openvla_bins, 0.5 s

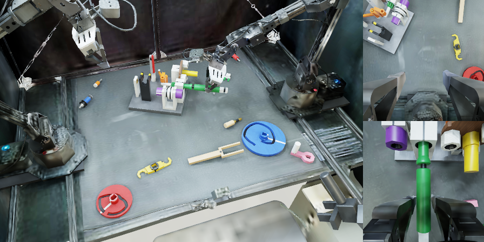R 99 -128 1152, -34 60 73, 15 -73 67, 23. L -219 -174 847, 37 54 75, 29 70 -65, 50. Camera 864, 0 -67 -74

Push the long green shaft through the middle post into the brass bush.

119 127 129 128 128 128 0 128 128 128 128 128 128 209
